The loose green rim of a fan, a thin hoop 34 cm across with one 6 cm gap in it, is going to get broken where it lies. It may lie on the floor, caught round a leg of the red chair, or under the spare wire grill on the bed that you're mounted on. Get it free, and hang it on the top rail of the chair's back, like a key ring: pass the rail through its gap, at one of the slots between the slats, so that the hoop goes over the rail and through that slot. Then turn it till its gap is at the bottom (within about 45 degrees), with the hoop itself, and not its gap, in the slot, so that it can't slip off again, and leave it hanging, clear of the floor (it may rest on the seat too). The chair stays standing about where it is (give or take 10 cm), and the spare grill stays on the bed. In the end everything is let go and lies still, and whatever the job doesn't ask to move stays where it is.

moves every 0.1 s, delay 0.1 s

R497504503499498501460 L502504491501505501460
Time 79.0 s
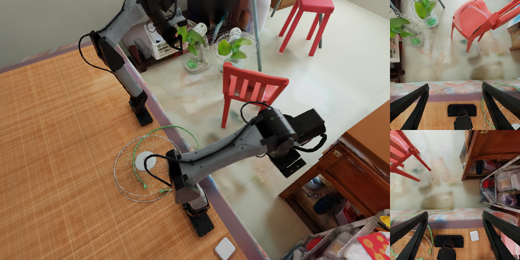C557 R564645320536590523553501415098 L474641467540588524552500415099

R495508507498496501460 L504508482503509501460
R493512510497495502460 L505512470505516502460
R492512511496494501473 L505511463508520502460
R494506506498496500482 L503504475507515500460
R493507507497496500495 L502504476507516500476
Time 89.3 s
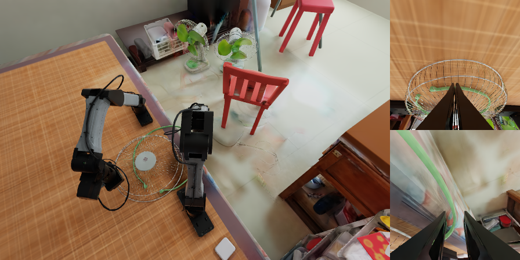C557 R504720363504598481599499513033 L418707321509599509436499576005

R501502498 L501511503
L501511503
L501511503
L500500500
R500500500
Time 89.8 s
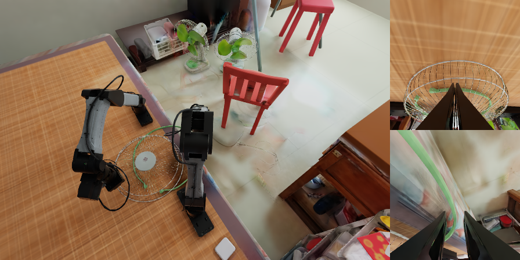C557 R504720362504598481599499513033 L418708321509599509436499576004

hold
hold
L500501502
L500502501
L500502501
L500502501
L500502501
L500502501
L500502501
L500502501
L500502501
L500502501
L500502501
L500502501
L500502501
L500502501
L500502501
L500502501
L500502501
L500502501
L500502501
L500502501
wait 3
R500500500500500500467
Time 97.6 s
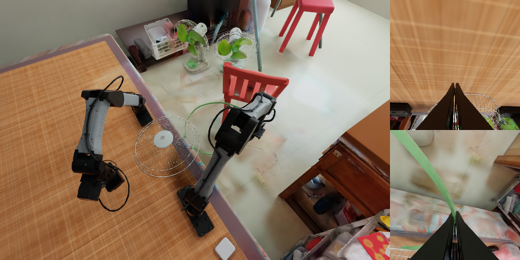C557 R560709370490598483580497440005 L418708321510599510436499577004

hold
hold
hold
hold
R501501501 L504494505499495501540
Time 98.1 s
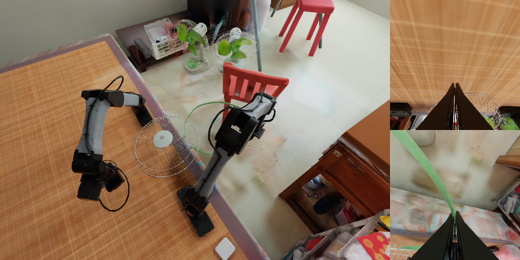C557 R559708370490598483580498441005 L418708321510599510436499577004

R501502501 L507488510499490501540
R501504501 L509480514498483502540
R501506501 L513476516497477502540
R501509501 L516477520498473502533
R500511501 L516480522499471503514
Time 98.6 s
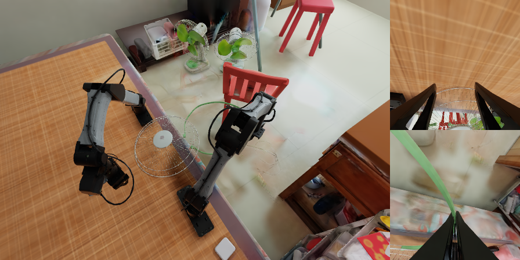C557 R559709370490598484580499441005 L421701325507600507423501564083

R500514500 L515484523499470503500
R500516500 L514486524499470503500
R500518499 L515488525499470502500
R500518500 L515488524499470502500
R500518499 L516490524498470502500
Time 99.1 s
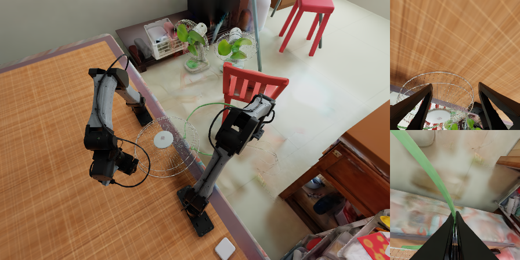C557 R559712370490598484580499441005 L427694334503600505407501537085

R500517499 L517492525498470502500
R500517499 L518494525498471502500
R500516499 L518494522497471501500
R499515499 L519496520496471501500
R499514499 L519497521496471500500
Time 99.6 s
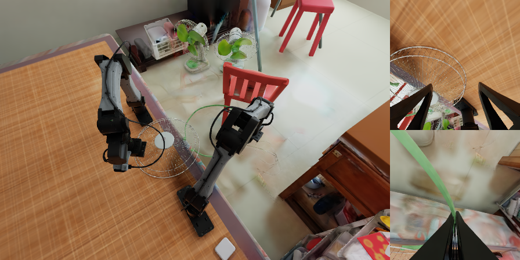C557 R559716371490598484580499441005 L433690345500600503400500503085

R499512498 L520498521497470500500
R499510498 L520499520497470500500
R499508498 L521500520498471500500
R499507498 L521501521499471500500
R499507498 L522501521500471500500
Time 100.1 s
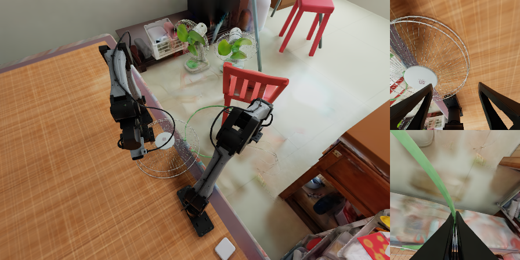C557 R559718371490598485580499441005 L441688355500600500405500468085

R499506498 L521501521500471500500
R499504498 L521502522500471500500
L521503523500471500500
L521503522501471500500
L522503522501472500500
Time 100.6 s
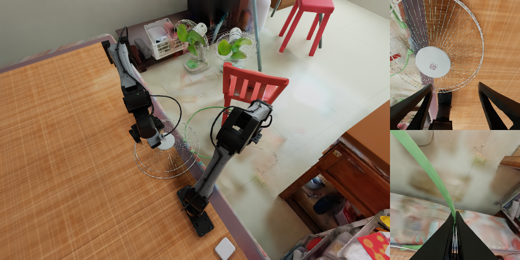C557 R559720370489598484580499441005 L449687365500600499423500436085

L522503522501472501500
L522504523501472501500
L522504523501472501500
L521505523501472501500
L522505522502472501500
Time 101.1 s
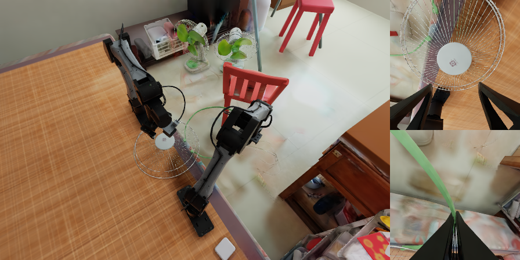C557 R559720370489598484580499441005 L458687374501600499450499413085

L522505522502472501500
L523505521501473501500
L524506522501473501500
L524506521501473501500
L525507520501472500500
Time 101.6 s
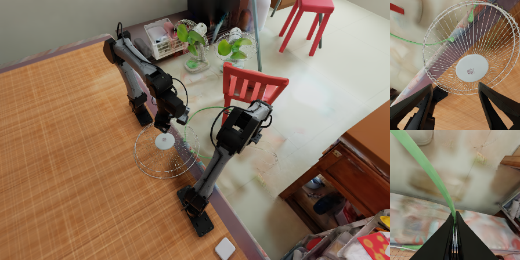C557 R559720370489598484580499440005 L466687382500600499483499401085

L526508519501472500500
L527509519502472501500
L528511518502472501500
L529512517501472501500
L531511516501472500500
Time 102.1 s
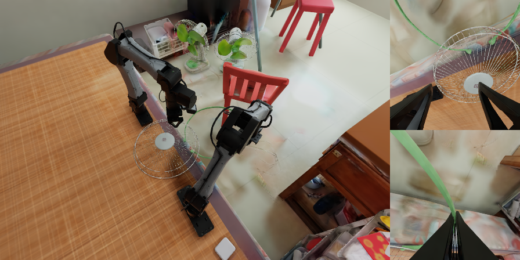C557 R559720370489598484580499440005 L474689391499600500518500402085

L533511516500472499500
L533513515500472499500
L532514516500472499500
L531517516500472500500
L530519516501472499500
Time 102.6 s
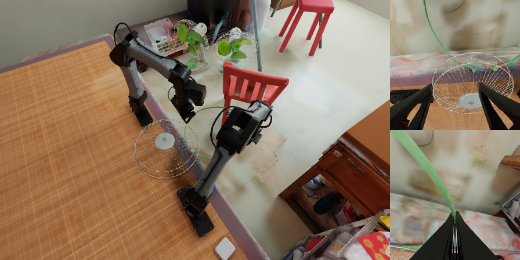C557 R559720370489598484580499440005 L483693398499600500551501414085

L529526518501473499500
L529531519501475499500
L523538517501481500500
L515544513501488501500
L506543504501494501500
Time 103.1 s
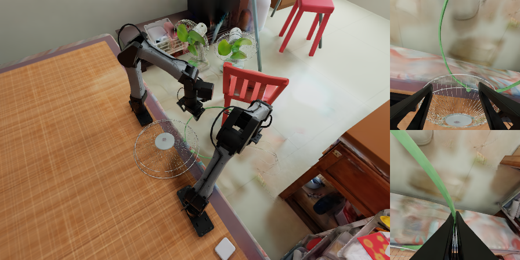C557 R559720370489598484580499440005 L492701405500600500574500432085

L502539497501496500500
L498530490
L494525485
R502500501 L490518481
R504500502 L487514481
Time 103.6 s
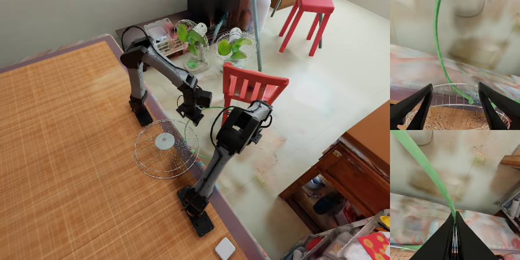C557 R559720370489598484580499440005 L490711403500600500576500435085

R511499506 L486509482
R517499511 L485506482
R523501515 L485504481
R524503514 L483505480
R520508510 L481507478
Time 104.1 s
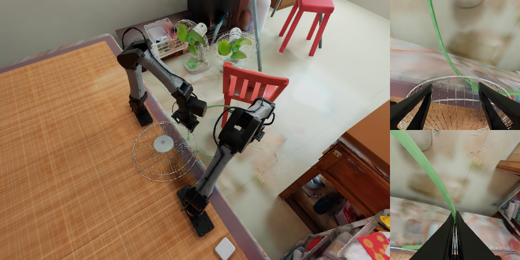C557 R564720374491598484580497440005 L484713395500600500575500434085

R516511507 L479509478501497501500
R508512503 L478509478501497501500
R505511503 L479508479501497501500
R503507504 L485506485501497501500
R504505505 L487505487501496501500
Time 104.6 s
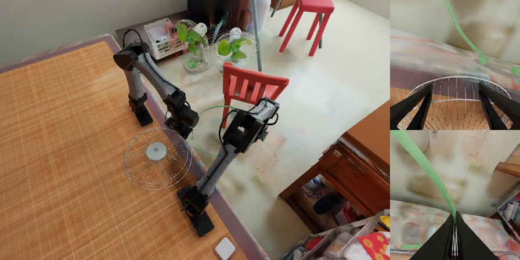C557 R568723375490598482580497440005 L477715385500600500575500434085

R504505505 L489505489501496501500
R504505505 L488505489501497501500
R504505505 L489505490
R504505505 L492505494
R504504505 L493504496
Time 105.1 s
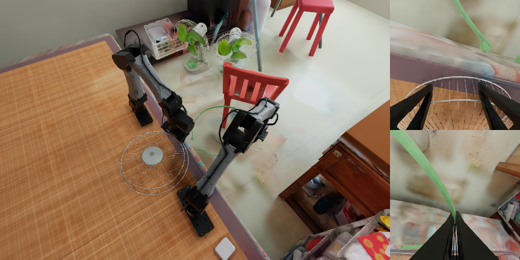C557 R568723375489598482580497440005 L473715380500600500576500435085

R504502505 L493504496
R504500504 L492504495
R503500504 L491504494
R502500502 L492504494
L494504497
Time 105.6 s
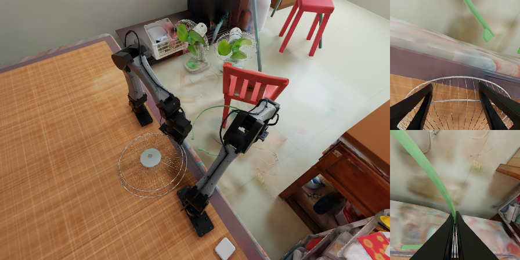C557 R569724376489598483580499440005 L471715378500600500576500435085

L496504499
L498504501
L498504501
L498504501
L498504501
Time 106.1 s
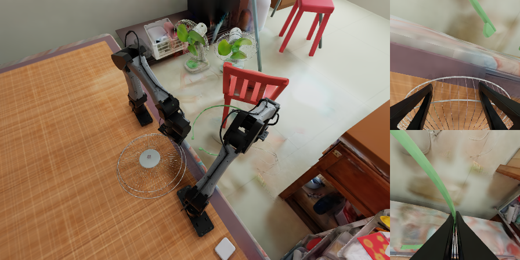C557 R569724376490598484580499440005 L470715377500600500577500436085

L498504501
L498504501
L499503501
L499503501
L499503501
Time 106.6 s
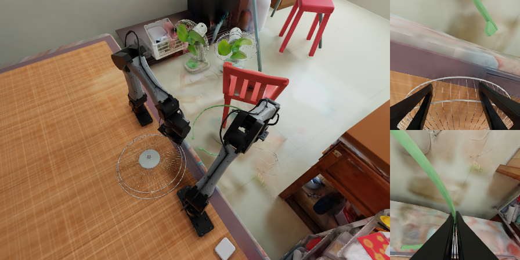C557 R569724376490598484580499440005 L470715377499600500577501436085

L499502501
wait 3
R502489497501501498496 L497501498
R505478493503502496496 L495500496
R507465489505503493496 L494500494
R509451486507504491496 L494500494
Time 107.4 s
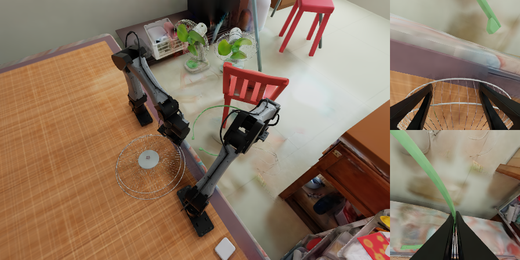C557 R569724375489598484580499440005 L469716376499600501577501436085

R511449491507503490496 L496500496
R513442491509504487496 L498489498501498500500
R511443486508505487496 L499477500502498500500
R509439480508507486496 L508463507498500499500
R512433479509508484496 L518451513492503497500
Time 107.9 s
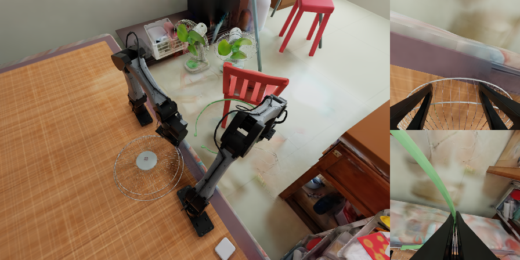C557 R573705370499600494576497435005 L467714375498600503576504436085

R512436481510509484496 L525452519487506494500
R511441483509508484496 L527458523485508492500
R508454485508507487496 L522469518487510492500
R507456486507508487496 L519474518488512490500
R508455486508509486496 L519476520488513488500
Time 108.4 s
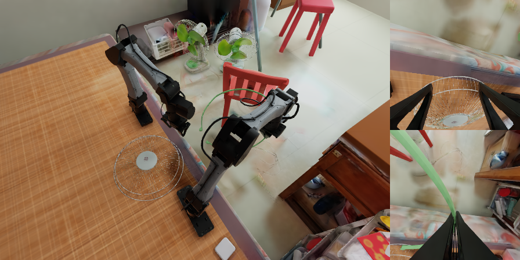C557 R576687364512599503571493429005 L476701383505599489575489434085

R508456488508509486496 L518477518489512487500
R510451490510510485496 L522471520489513482500
R512447491511512483496 L523467523489515479500
R515444494512514481496 L524464529490515475500
R518440497514515479496 L523463530492516473500
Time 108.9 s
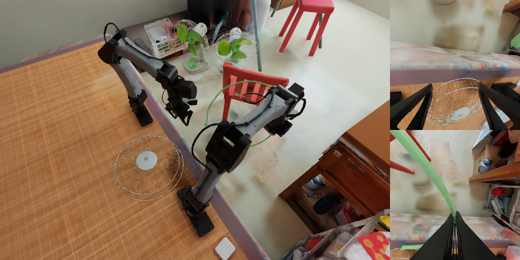C557 R579672360526596509562491422005 L482693396520595476564469430085

R520436500515515478496 L520464528496516471500
R521436501516516478496 L518465527499516471500
R521436501516516478496 L516465527502516470500
R520438501516517478496 L515464528504515469500
R520437502516517477496 L513464528507514469500
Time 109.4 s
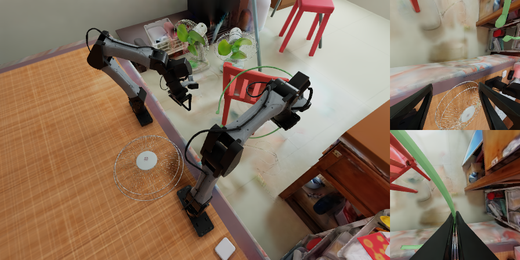C557 R584658360543589515549491413005 L486684407540587471545453424085

R519436503517517477496 L511464528509513469500
R519435504517517476496 L510464526511513469500
R517434505518517476496 L508464526513512469500
R516434506518517476496 L506464525515512470500
R516434505518517476496 L505463524517511470500
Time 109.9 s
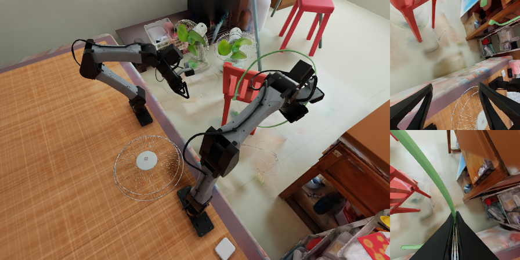C557 R591644361562577516532494406005 L486677420561575474524451416085

R516436505518517476496 L503463523519511471500
R516440506518517476496 L502464522521510472500
R516445507517518476496 L500464522523509474500
R516448509517518477496 L499465521524508475500
R515453511516518477496 L498465520525508476500
